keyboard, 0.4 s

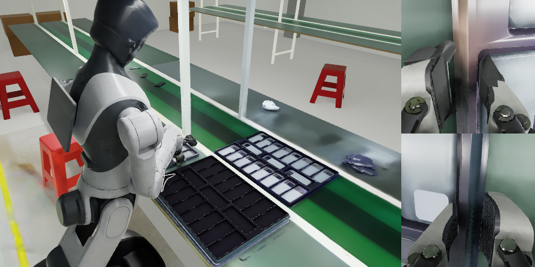R -114 939 1305, 9 90 43, 61 29 -74, 19. L -533 936 1684, 41 91 5, 56 -21 -80, 17. Camera 957, 0 50 86, 100 0 0

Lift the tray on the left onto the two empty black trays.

R> a1 f2 w2 x19 L> f2 s2 x17
